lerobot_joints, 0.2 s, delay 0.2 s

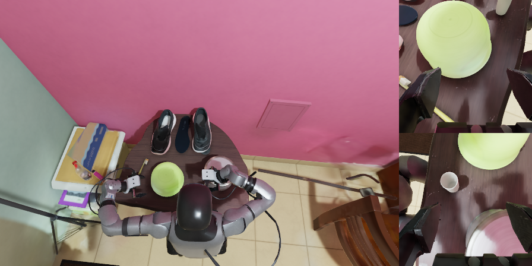R joints -61 -64 44 -35 47 54 46, 213 -41 141, -4 59 -81, 100 6 0, 79. L joints 27 93 6 16 -54 -31 -70, 193 266 119, 24 -72 -65, -96 -27 -6, 79. Camera -105 9 1205, 49 -1 -87, 2 -100 2
{"right_j1.pos": -61.0, "right_j2.pos": -64.1, "right_j3.pos": 43.5, "right_j4.pos": -34.5, "right_j5.pos": 47.4, "right_j6.pos": 53.7, "right_j7.pos": 45.7, "right_grip.pos": 99, "left_j1.pos": 27.5, "left_j2.pos": 93.1, "left_j3.pos": 5.6, "left_j4.pos": 16.2, "left_j5.pos": -54.2, "left_j6.pos": -31.0, "left_j7.pos": -70.3, "left_grip.pos": 99}

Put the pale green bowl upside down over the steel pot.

{"right_j1.pos": -66.1, "right_j2.pos": -56.5, "right_j3.pos": 49.5, "right_j4.pos": -27.4, "right_j5.pos": 41.4, "right_j6.pos": 53.1, "right_j7.pos": 48.7, "right_grip.pos": 100, "left_j1.pos": 12.7, "left_j2.pos": 89.8, "left_j3.pos": -4.7, "left_j4.pos": 19.2, "left_j5.pos": -50.1, "left_j6.pos": -27.0, "left_j7.pos": -73.5, "left_grip.pos": 100}
